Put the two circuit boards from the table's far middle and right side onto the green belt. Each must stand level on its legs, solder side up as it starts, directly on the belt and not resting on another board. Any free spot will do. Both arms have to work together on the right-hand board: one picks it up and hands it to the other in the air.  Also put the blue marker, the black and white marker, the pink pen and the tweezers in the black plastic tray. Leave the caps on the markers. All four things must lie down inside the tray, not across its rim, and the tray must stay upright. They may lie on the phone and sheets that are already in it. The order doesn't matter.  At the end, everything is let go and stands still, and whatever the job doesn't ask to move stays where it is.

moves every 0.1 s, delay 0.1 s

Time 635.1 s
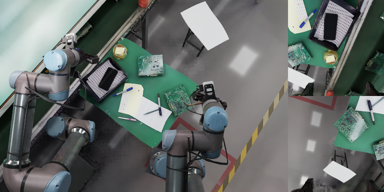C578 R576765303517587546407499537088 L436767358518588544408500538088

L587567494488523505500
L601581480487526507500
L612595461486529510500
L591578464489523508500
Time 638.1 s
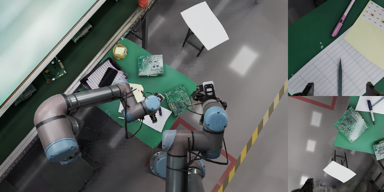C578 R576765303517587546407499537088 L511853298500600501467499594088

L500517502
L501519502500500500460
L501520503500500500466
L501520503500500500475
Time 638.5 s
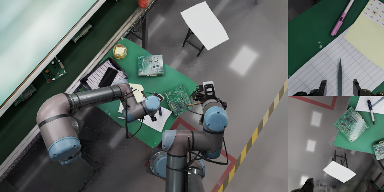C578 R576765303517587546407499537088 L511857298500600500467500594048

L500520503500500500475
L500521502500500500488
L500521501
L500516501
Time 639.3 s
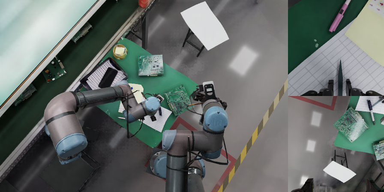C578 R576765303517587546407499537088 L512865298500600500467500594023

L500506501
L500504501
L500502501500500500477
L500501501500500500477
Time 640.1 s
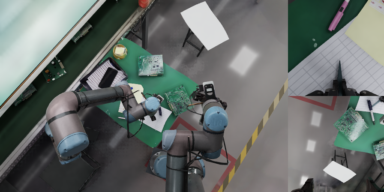C578 R576765303517587546407499537088 L512867299500600500467500594008

L500500500500500500493
L500500500500500500493
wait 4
L500498500
L500496500
L500491500
L500485500
L501480500
L501477500
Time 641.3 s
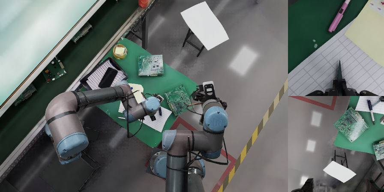C578 R576765303517587546407499537088 L511866299499600500467500594008

L501476500
L501476500
L501481500
L501486500
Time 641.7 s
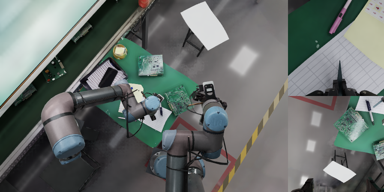C578 R576765303517587546407499537088 L511861299499600500467500594008

L501491500
L501495500
L501497500
hold
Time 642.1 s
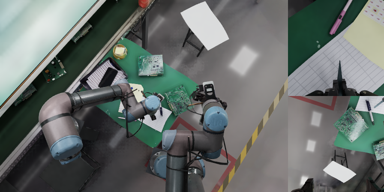C578 R576765303517587546407499537088 L511858299499600500467500594008

hold
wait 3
L497500506500499500493
L486497523500495500493
L470493547500489500493
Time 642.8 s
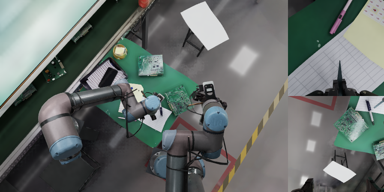C578 R576765303517587546407499537088 L512858299500600500467500594008

L450487573500482500493
L428483594500475500493
L437486578500479500493
L421484585499475500493
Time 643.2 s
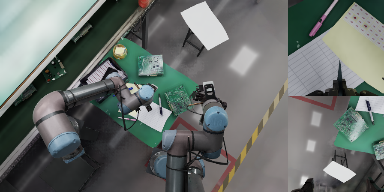C578 R576765303517587546407499537088 L502855314500600501455499589008

L406484586499472500493
L422487567499477500493
L408487568500474500493
L399488562500473500493
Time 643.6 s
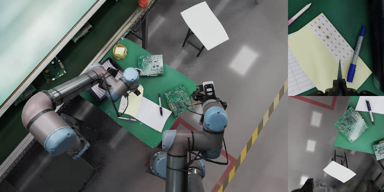C578 R576765303517587546407499537088 L483852335500600500437500578008

L390489558500471500493
L390490550500471500493
L402493538500474500493
L425495525499480500493
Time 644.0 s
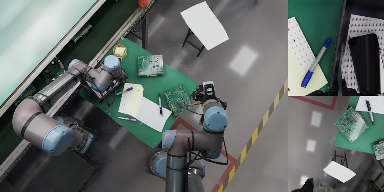C578 R576765303517587546407499537088 L459849349500600501421500561008

L450497515499487500493
L471499507499492500493
L485500503500496500493
L492500501
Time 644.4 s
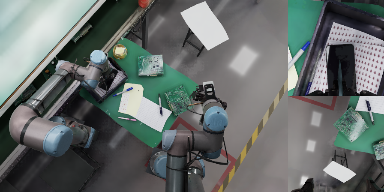C578 R576765303517587546407499537088 L445848355500600500413500550008

L496500500
L498500500
hold
hold
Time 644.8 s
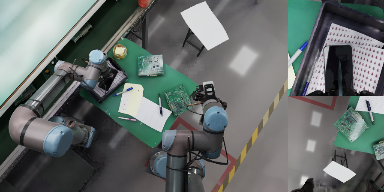C578 R576765303517587546407499537088 L443848355500600501413500549008

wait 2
L500506500
L500511500
L500516500
L500520499
L500522499
L500522499
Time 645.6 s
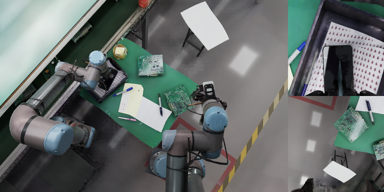C578 R576765303517587546407499537088 L443851355500600501413500549008

L500523500
L500523500
L500523500
L500523500
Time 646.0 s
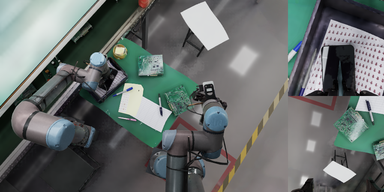C578 R576765303517587546407499537088 L443856355500600501413500549008

L500520500
L500518500
L500514500
L500510499
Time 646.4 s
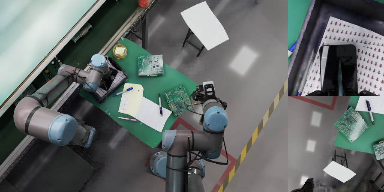C578 R576765303517587546407499537088 L443861355500600501413500549008

L500506499499500500514
L500504499499500500510
L500502500499500500510
L501502500499500500510
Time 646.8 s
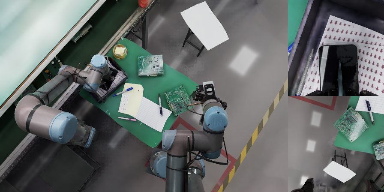C578 R576765303517587546407499537088 L443862355500600501413500549012

hold
hold
hold
hold
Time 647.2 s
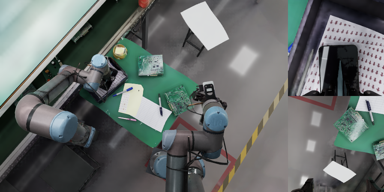C578 R576765303517587546407499537088 L443863355500600500413500549017

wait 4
L499496500
L499493500
L499487500
L500483500
L500481500
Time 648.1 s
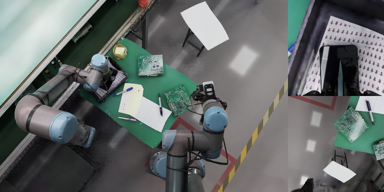C578 R576765303517587546407499537088 L443861355500600500413500549017

L500479500
L500479501501500500506
L500478501501500500506
L500478501501500500508
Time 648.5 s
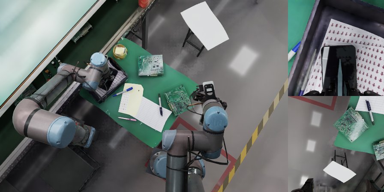C578 R576765303517587546407499537088 L443857355500600500413500549018

L499478500500500500508
L499483500
L499488500
L499493500
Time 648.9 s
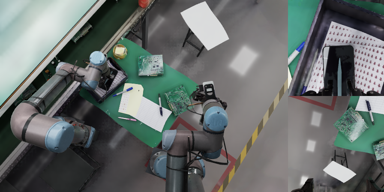C578 R576765303517587546407499537088 L443852355500600500413500549025

L500496501
L500498501
hold
hold
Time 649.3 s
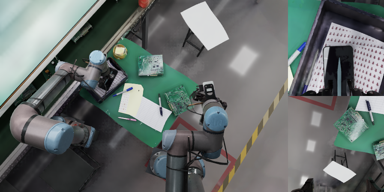C578 R576765303517587546407499537088 L443850355500600500413500549025

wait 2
L507501496501504501500
L524502485503515503500
L547502468506531506500
L569502450508545509500
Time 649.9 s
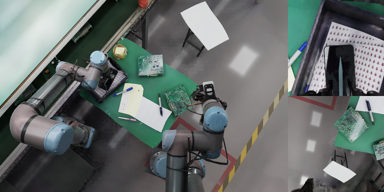C578 R576765303517587546407499537088 L445850354500600501415499553025

L581501436510554510500
L582500430511555510500
L567500438510547508500
L546500455507533505500
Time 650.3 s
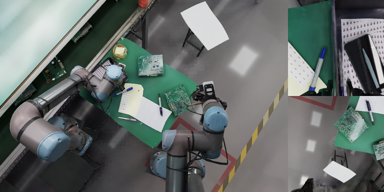C578 R576765303517587546407499537088 L463851340494599510443488581025

L527500472504520503500
L514500485502510502500
L507500492501505501500
L503500496
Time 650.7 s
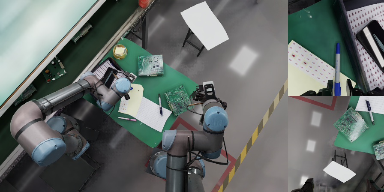C578 R576765303517587546407499537088 L471851332494599516462483591025

L502500498
hold
hold
hold
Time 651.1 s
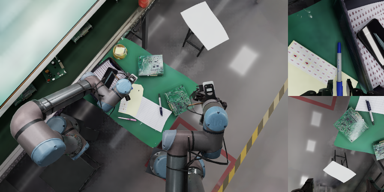C578 R576765303517587546407499537088 L472850331494598516464482592025

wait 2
L498506502
L498511502
L497517503
L497521503
L497522504
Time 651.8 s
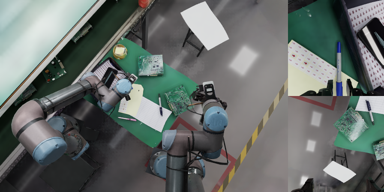C578 R576765303517587546407499537088 L472852332494598517464482591025

L497523504
L497523504
L497523504500499500500
L497523503
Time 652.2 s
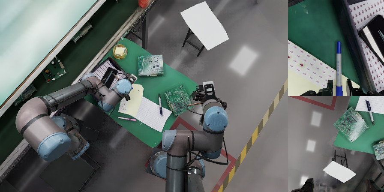C578 R576765303517587546407499537088 L471858333494598517464482591025

L497523503
L497521503
L498518502
L498514502
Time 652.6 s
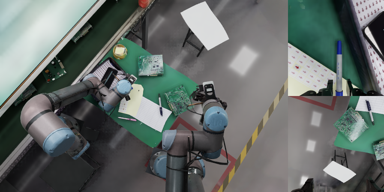C578 R576765303517587546407499537088 L471863334494598517463482591025

L498510501
L499507500
L499504500
L499503500500500500475
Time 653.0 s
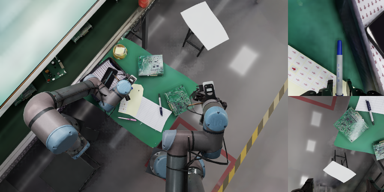C578 R576765303517587546407499537088 L471866334494598517463482591025

L499502500500500500475
L499501500500500500475
hold
L499500499500500500489
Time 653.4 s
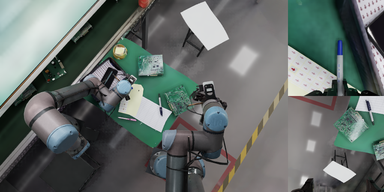C578 R576765303517587546407499537088 L470866334494598517463482591011

L499500499500500500490
L500500499500500500490
L500500499499500500490
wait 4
L500498500
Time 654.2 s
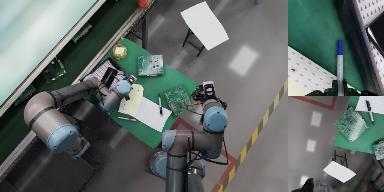C578 R576765303517587546407499537088 L470866334494598516463483591010

L500496499
L501490498
L501485498
L503480498
L503478498
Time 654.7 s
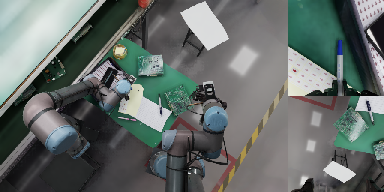C578 R576765303517587546407499537088 L470865333493599516463483591010

L504476497
L504476497
L504475497
L503475497
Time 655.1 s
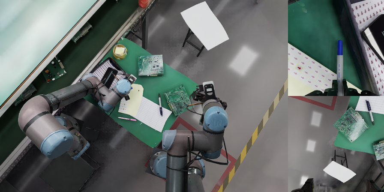C578 R576765303517587546407499537088 L470860333493599516463483591010

L503475497
L503475497
L503475497
L503475497
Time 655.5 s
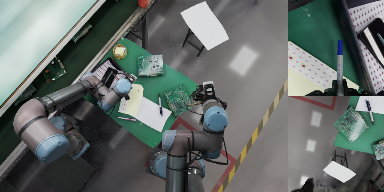C578 R576765303517587546407499537088 L471854332493599515463483591010

L503475497
L503475497
L503481498
L503486498
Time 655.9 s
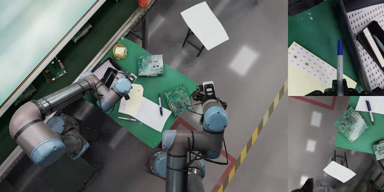C578 R576765303517587546407499537088 L471849331493599515463483591010

L502491499
L502494500
L502496500
L502497501
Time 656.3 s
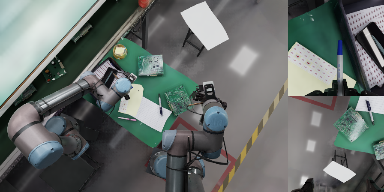C578 R576765303517587546407499537088 L471847330493599515463483591010

L501498500
hold
hold
hold
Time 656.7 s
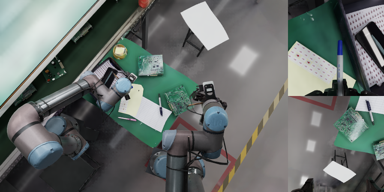C578 R576765303517587546407499537088 L472846331494599516463483591010

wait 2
L495501506499496500490
L483502521497485498490
L466504541494470495490
L448505558491456493490
L435505567490446491490
L431504565490445490490
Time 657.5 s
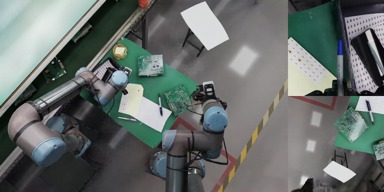C578 R576765303517587546407499537088 L465847339494599510444488582010

L440502553491453491490
L457501535494467494490
L473501520496480496490
L486501510498490498490
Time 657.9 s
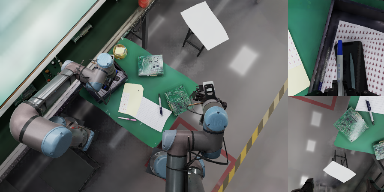C578 R576765303517587546407499537088 L451848352499600502416498555010

L493501505499495499490
L497501502
hold
hold
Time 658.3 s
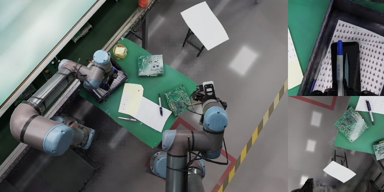C578 R576765303517587546407499537088 L448848354500600501413500549010

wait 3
L500505499
L500510499
L500515500
L500518500
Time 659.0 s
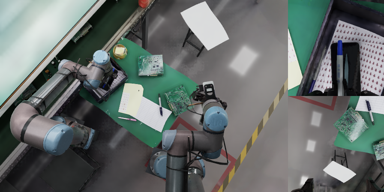C578 R576765303517587546407499537088 L448849354500600500413500549010

L500519500
L501520500
L501520500
L501521501
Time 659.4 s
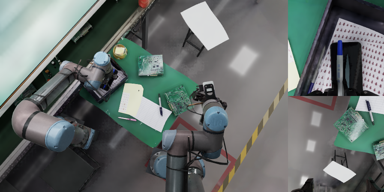C578 R576765303517587546407499537088 L448853354500600500413500549010

L500521500
L500521500
L500519500
L500517500
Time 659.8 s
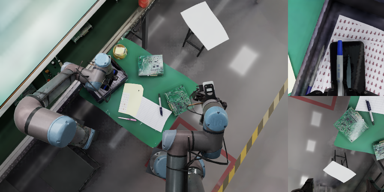C578 R576765303517587546407499537088 L448858354500600500413500549010

L500512501
L501508501
L501505501500500500514
L500503501500500500511
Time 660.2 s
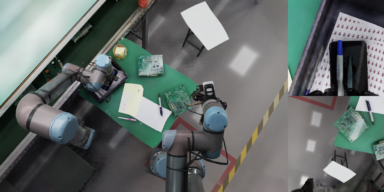C578 R576765303517587546407499537088 L448861354500600500413500549010

L500501500500500500511
L500501500500500500511
hold
hold
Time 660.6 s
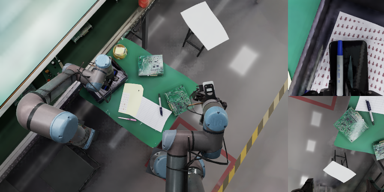C578 R576765303517587546407499537088 L448862354500600500413500549021

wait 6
L500496500
L500492500
L500488500
L501483501
L501480501
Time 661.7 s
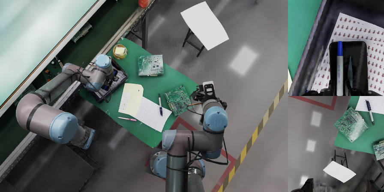C578 R576765303517587546407499537088 L448861354500600500413500549021

L501479501
L501478501
L500478501
L500478501
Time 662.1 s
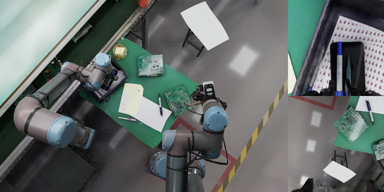C578 R576765303517587546407499537088 L448856354500600500413500549021

L500478501
L500477501
L500477501
L500482501
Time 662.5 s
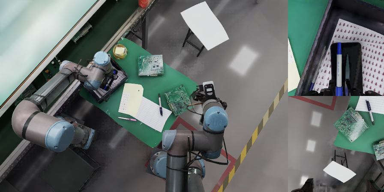C578 R576765303517587546407499537088 L448852354500600500413500549021

L500487501
L500492501
L501495501
L501497501
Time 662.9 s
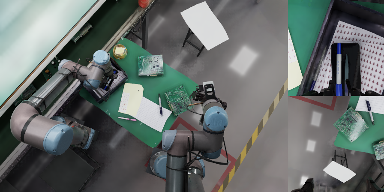C578 R576765303517587546407499537088 L448848354500600500413500549021

hold
hold
hold
hold
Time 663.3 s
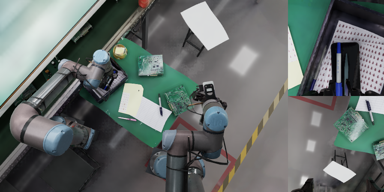C578 R576765303517587546407499537088 L448847354500600500413500549021

hold
hold
hold
L499502499
L499502499
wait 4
